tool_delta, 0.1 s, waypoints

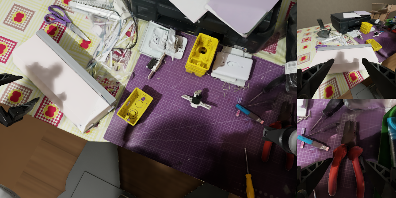R 399 949 146, 6 96 26, 97 0 -23, 82. L -325 805 250, 61 59 53, 66 0 -75, 82. Camera 964, 0 96 26, 100 0 0

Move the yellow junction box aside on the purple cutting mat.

R501500498500500500501
